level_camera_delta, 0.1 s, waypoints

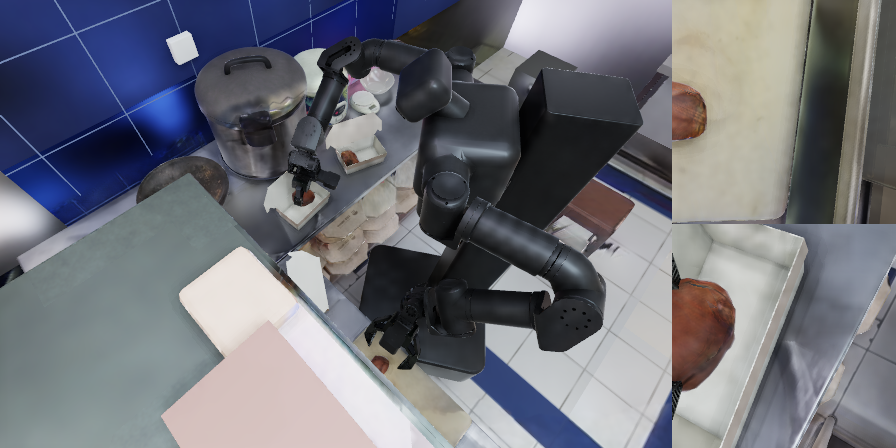R -130 1100 819, -9 98 16, -32 12 -94, 54. L 128 1083 220, -31 87 -38, -78 -1 62, 95. Camera 1194, 0 84 53, 100 0 0

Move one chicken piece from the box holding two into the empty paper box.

R497520504501501500492 L501500500500501500500
